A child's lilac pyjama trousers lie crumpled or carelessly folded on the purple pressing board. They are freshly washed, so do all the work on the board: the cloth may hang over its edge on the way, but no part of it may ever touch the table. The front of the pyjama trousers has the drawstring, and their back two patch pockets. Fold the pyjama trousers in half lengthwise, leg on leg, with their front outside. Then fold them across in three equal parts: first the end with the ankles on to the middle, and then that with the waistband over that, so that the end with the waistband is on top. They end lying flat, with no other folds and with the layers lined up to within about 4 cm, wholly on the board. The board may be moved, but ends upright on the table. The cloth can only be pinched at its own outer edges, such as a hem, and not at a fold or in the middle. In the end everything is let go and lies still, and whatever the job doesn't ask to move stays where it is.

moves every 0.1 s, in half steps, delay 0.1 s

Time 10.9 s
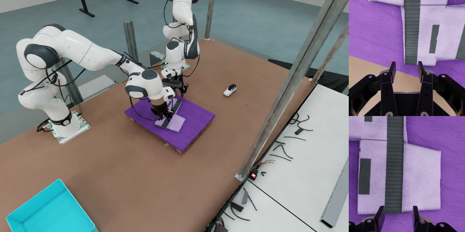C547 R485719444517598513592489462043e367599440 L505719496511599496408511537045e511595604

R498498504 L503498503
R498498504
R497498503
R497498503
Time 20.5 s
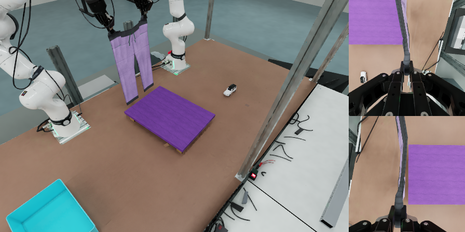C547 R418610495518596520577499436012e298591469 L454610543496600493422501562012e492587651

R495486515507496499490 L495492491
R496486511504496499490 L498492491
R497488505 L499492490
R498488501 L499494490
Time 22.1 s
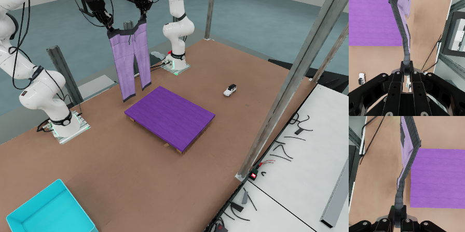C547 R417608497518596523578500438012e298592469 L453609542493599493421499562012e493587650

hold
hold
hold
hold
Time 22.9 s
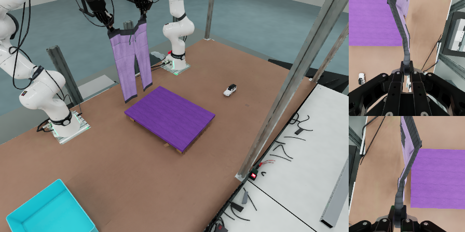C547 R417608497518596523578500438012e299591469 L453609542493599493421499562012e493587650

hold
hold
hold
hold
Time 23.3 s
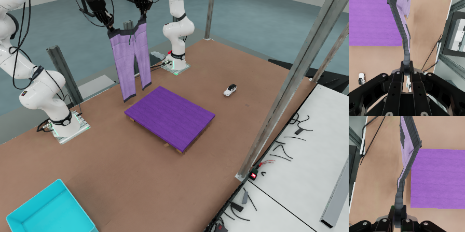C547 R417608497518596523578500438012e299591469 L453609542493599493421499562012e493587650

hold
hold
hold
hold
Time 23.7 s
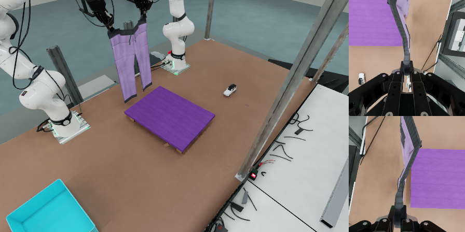C547 R417608497518596523578500438012e299591469 L453609542493599493421499562012e493587650

hold
hold
hold
hold
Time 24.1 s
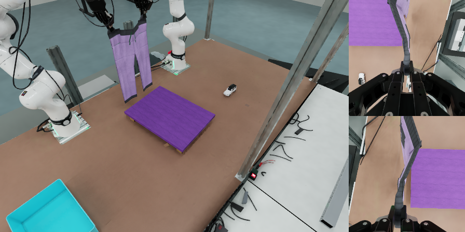C547 R417608497518596523578500438012e299591469 L453609542493599493421499562012e493587650

hold
hold
hold
hold
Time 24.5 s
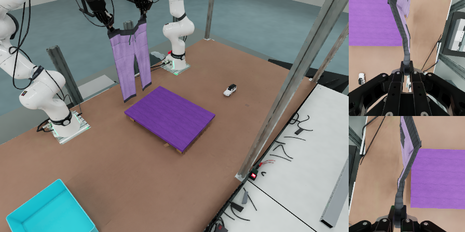C547 R417608497518596523578500438012e299591469 L453609542493599493421499562012e493587650

hold
hold
hold
hold
hold
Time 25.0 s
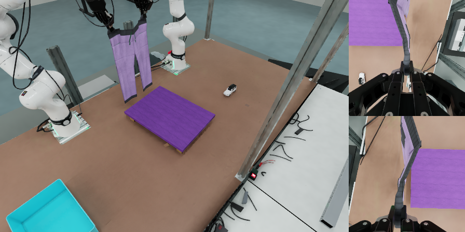C547 R417608497518596523578500438012e299591469 L453609542493600493421499561012e493587650

hold
hold
hold
hold
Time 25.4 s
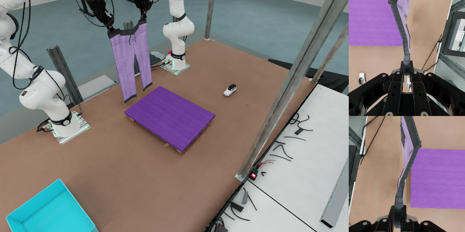C547 R417608497518596523578500438012e299591469 L453609542493600493421499561012e493587650

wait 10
R508528493 L510528494
R518556484 L519556486
R525576480 L525576480
R546572465 L546570465
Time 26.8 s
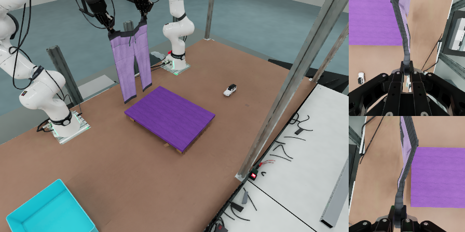C547 R418612496517596523578501437012e299591469 L454612541494600494421499561012e493587650

R560556453 L564554455
R572540445 L579536447496506501490
R561524460 L564520457496506501490
R566520460 L561518452496506501490
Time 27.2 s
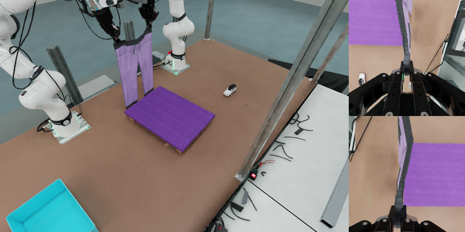C547 R425620489518596521577500436012e300591469 L462621536495600494420499560012e493587650

R574522460 L562520443496504501490
R584524453 L570526434497506503490
R572518464 L556522443498506504490
R575524464503496500490 L556530440498506504490
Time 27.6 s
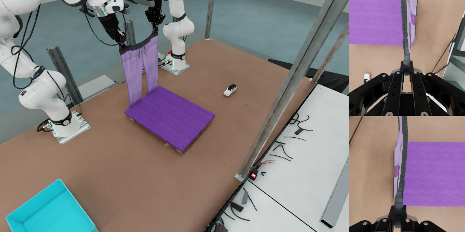C547 R433624482518596521577499436012e305589467 L471623530495600493420500560012e494587648

R577526464503496500490 L558536439
R584532459504496499490 L565542435
R571524469504494499490 L552534447
R573532468503494500490 L553540448
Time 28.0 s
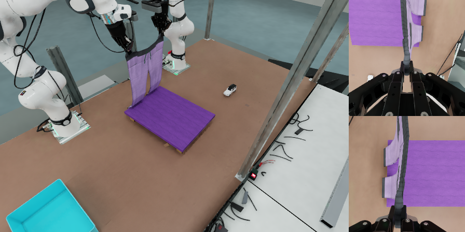C547 R441629475518596521577500436012e311587465 L480628523495600493420500560012e496586644

R574538467503494500490 L555546447
R579546463 L561554442
R567538473 L550544451
R567544473 L550550451
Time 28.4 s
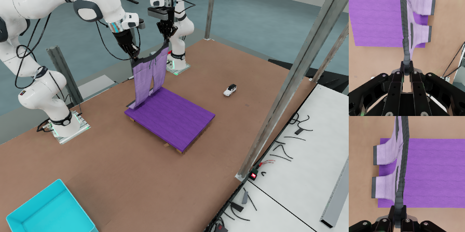C547 R449635469518596521577500436012e318586462 L487634516495600493420500560012e498586640

R568548472 L550554451
R573556468 L556562446
R562546477 L547552456
R564554476 L547556456
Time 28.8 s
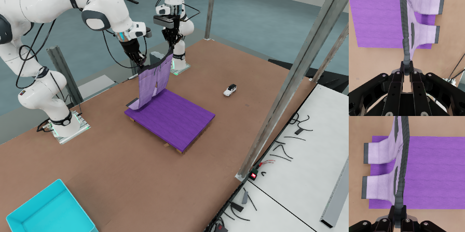C547 R456642463518596522577500436012e324586459 L494642511494600493420500561012e500586636

R565558475 L550558454
R570566471500496497490 L554566450497504500490
R560554477 L545554458
R560560477 L547558456
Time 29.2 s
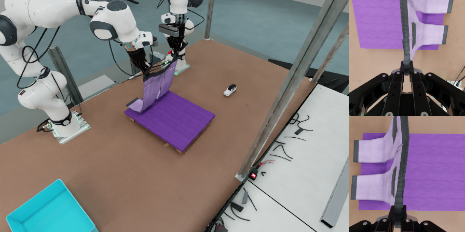C547 R463650458518596521577500436012e330586456 L501650506495600493420500561012e502586631

R561564476 L550560454
R567570470 L556566448
R558558478 L545556458
R562562477 L547558456497504500490
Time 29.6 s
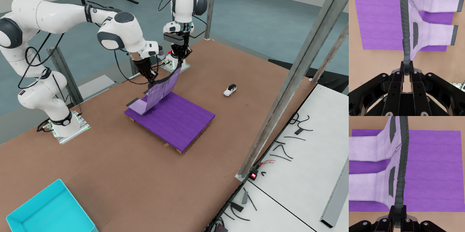C547 R469658453519596521577499436012e337587453 L507659501495600493420500561012e504587626

R567562476500496497490 L550560454496504498490
R573566471 L556566448494504500490
R562556480 L547554459
R567560479 L548558458
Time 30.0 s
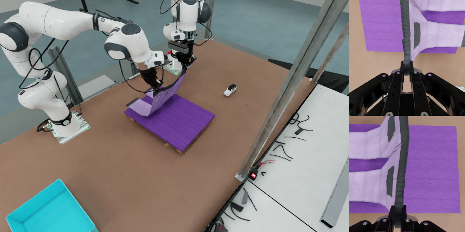C547 R475667447519596520577498436012e343588450 L513667495496600492420502561012e507588621

R570562476 L553562454
R576570471500496497490 L557568450497504500490
R565558480 L547556456
R568562480 L549558452
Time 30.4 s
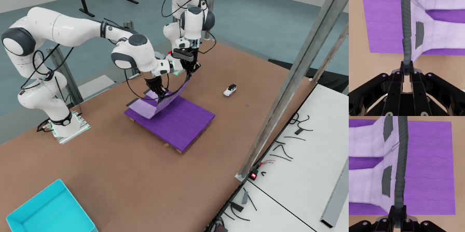C547 R481675442520596520577497436012e350590446 L520676491497600492420502561012e510590616

R571566478 L553556448497504500490
R577570472500496497490 L561560442496504498490
R567560479 L550548448
R569564479 L550552445
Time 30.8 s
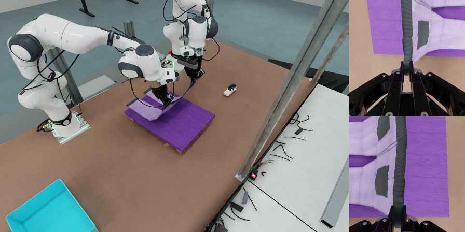C547 R488683437520596519577497436012e357593442 L526685486498600491421504561012e513592610

R571568478500496497490 L553556443
R577572472 L559562437496504501490
R568562480 L550550445
R569566479502496496490 L555554444
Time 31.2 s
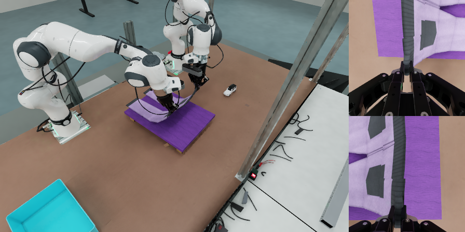C547 R494691431521596519577496436012e365598438 L533693481499600491421504561012e517595604

R574568478500496494490 L558556441494502500490
R577572475499496496490 L562558438
R568564480 L553550445
R565560486 L549546449
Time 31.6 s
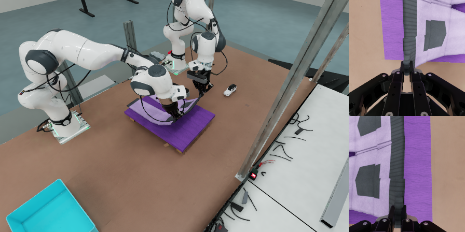C547 R501698426522596518577494436012e371603435 L539700476499599490421506561012e521600597

R560554490 L544540453
R557548492 L541534456497504500490
R553544496 L538532459
R548542500500496497490 L534528463
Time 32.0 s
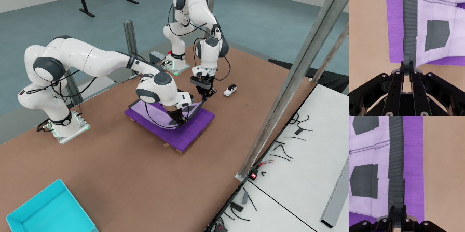C547 R506704422523596518577494436012e377609432 L544706471500599490421506561012e524604593

R541538504 L529524466
R538536507 L529522469
R536534508 L527520471
R536532508 L527520473
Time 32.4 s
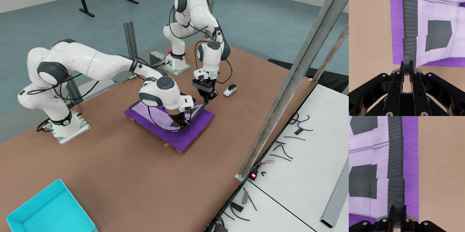C547 R509707420523596519577494436012e380612430 L547709469500599490421506561012e525606590

R535534507 L527520473496502498490
R532532509 L524516476
R529528512 L520512477
R524524516 L515510481
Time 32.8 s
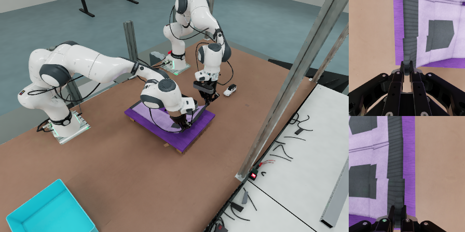C547 R511708418523595519577494436012e381614429 L548711468500599489421507561012e526608589

R523522517 L514508482
R521522518 L514508482
R521522518 L514508482
R520520517 L514508485
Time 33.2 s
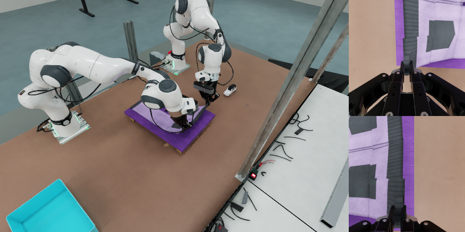C547 R512709418523595519577494437012e382615429 L549711467501599489421507561012e526608588

R515516511 L509506489
R510508505 L505504493
R504500499
R499494496
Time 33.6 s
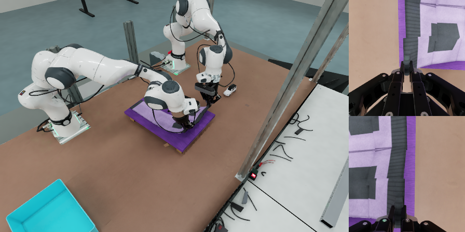C547 R514712421523595519578494438012e384617430 L550712465500599488421508561012e527610587

R497494497 L497496503
R494496500 L498496504
R494498502 L498498504
R494498502 L498498504
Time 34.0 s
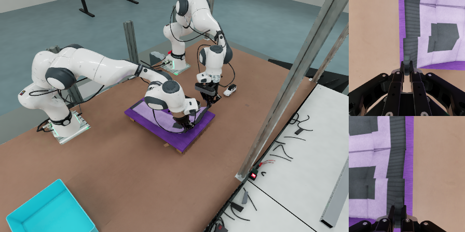C547 R515712420523595519578493438012e385617430 L551712465500599488422508561012e527610586

R494498502 L498498504
R494498502 L498498504
R494498502 L498498504
R494498502 L498498504
R502526496 L506526498
R511554488 L513554491
R514562485 L516562488
R521582482 L522582483
R530592479 L527592479
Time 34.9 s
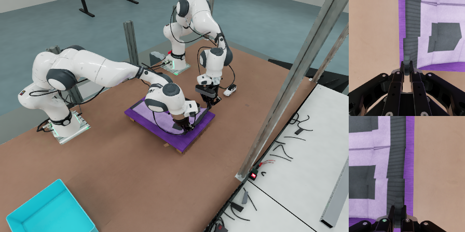C547 R514716419523596519578494438012e386619429 L551717465500599488421507561012e528612585

R533592479 L527592476
R535590480 L524588473
R531564484 L519562476
R528538489 L514536480
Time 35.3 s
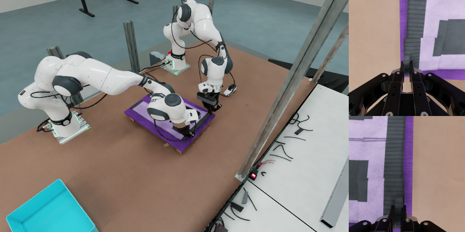C547 R516729417522596519578494438012e389625427 L554729464500599488421507561012e531617581

R522516492497500497518 L510514484499502498518
R519504494497500497518 L508504488499502498518
R517502495499500498518 L506502492499500498518
R514504498499500498509 L503506497500500500508
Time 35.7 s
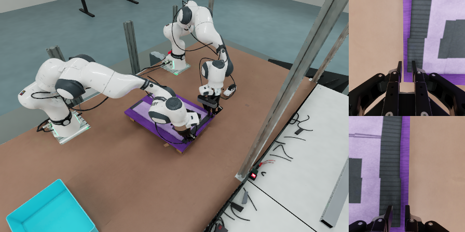C547 R517732416523596518578493438026e391628427 L555732462500599487422508562026e532620579

R511506498 L500508500
R507508499 L500508500
R504508499 L500504500
R503506497 L500502500
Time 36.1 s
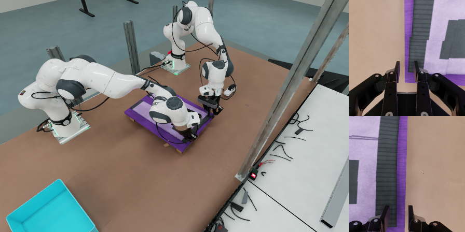C547 R519732416524595518578492438030e391629427 L556732461500599488422507562030e532621579

hold
hold
hold
R492470497 L498470504
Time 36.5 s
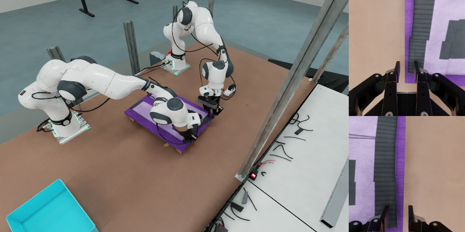C547 R519732416524595518578492438030e392630427 L556733461500599488422507562030e532621579

R484444490 L498442507
R484444509503512503500 L475442530502512496500
R484450527502524506500 L450448555503522492500
R483466539504528507500 L436464569503526492500
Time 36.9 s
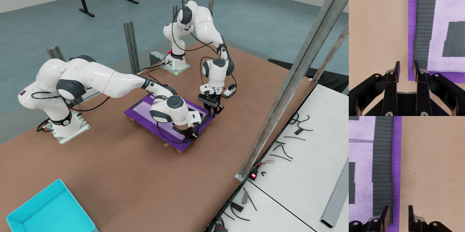C547 R521728415525595517576491436030e392629427 L556728460501599486424510564030e531619580

R484478551504534507500 L421476585505530490500
R482486556504536507500 L417482591504534489500
R478488548502536506500 L426484589504532489500
R481486546502536506500 L424482593502532487505
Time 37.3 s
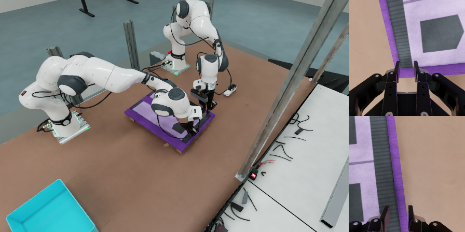C547 R522725422525595515566495425030e392627431 L546725467503599487435512575030e528612585

R480484544502538506500 L424480593502534487505
R480484538503536503500 L430480588502532487500
R483482541503538503500 L429480592502532487500
R482484543503540503500 L427480593502534487500
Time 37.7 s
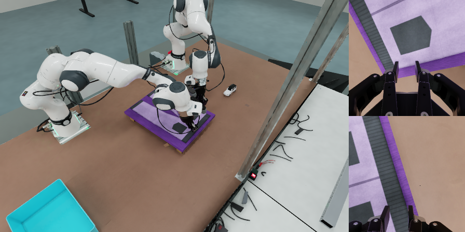C547 R523723430526596513552497415030e392625436 L536724475507599488450514585034e523605591

R480484538503536503500 L433482588502532487500
R482484540501538502505 L430482590502532487500
R483484541501540502505 L429480592502534487500
R483484536501536502500 L435482586502532487500
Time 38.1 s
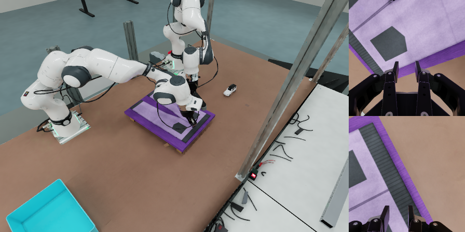C547 R524722437527596509536499407032e392624441 L526722484510599488466515593034e519599597

R483484539503538500500 L435482589504532486500
R483484539503540500500 L433480591504534486500
R482486531503536500500 L439482585502530487500
R482486534503538500500 L436482588502532487506
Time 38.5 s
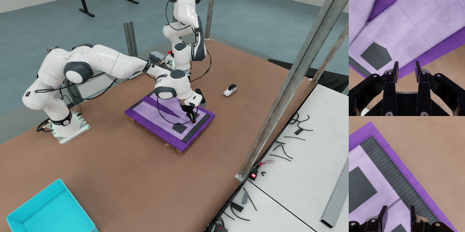C547 R526720444528596506519500402035e392623446 L515721492513598488483514598034e514595603

R483484536503540500500 L436482591504534486506
R484484533503536500500 L443482587504530486505
R483484536504538499500 L442482588504532486500
R486484536504540499500 L440482590504534483500
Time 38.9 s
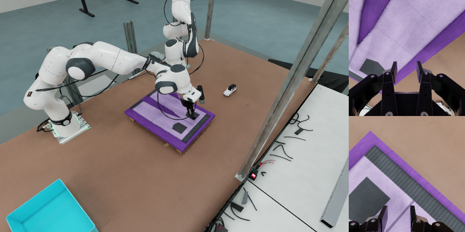C547 R526719452529596502502502400035e392623451 L505720501516598488500512599041e509592609

R487484530504536499500 L448484586505530485500
R489484533503538497500 L447482589505530485500
R492482533505540496500 L447482591507532483500
R494484529505536496500 L455482588507530483500
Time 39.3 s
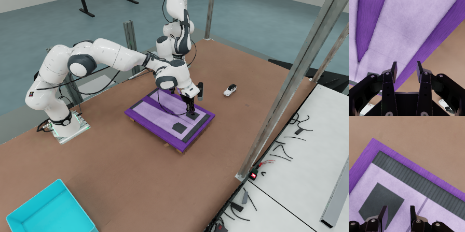C547 R527718459530596499484504401035e392622456 L494718509519597487518510598041e505589616

R495484534505538496505 L453482592508530482504
R498484534505540496505 L451482593508532482500
R498484531505536496500 L459484587507528483500
R503496546507538496500 L456494586508532485500
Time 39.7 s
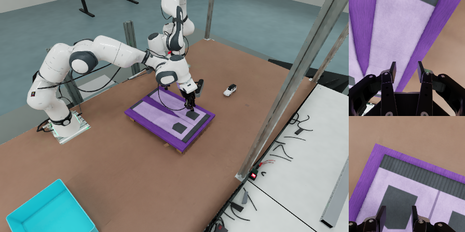C547 R527716466531595496467507406039e392622461 L484717517522597486535505594044e500588622

R506508553509540498500 L458504585508532485500
R508514546507536499500 L465508576508528488500
R510522542506530500500 L477512565506522489500
R512524532506524500500 L489512555506518492500
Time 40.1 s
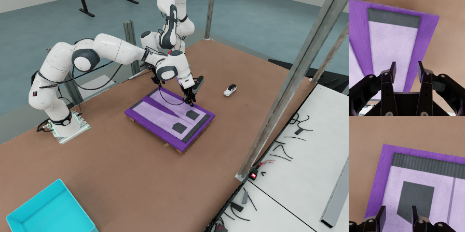C547 R528716476532595495452511413040e392624466 L475718525524596486550500586044e498587626

R511524525506522500500 L498512547505514490500
R510520518504518499500 L503510540503512492500
R508516512503516500500 L503510537502510493500
R505514509503514500500 L503510534502508493500
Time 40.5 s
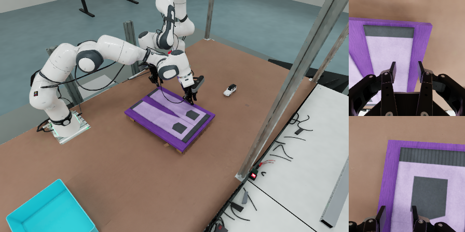C547 R529719482532594494446513417040e393627469 L472720529525596486557497582044e497587626

R504512507504514502500 L504510531502506493500
R502510506504514502500 L502510530502506496500
R504510505504514502500 L502510530502506496500
R504510505504512502500 L502512530502506496500
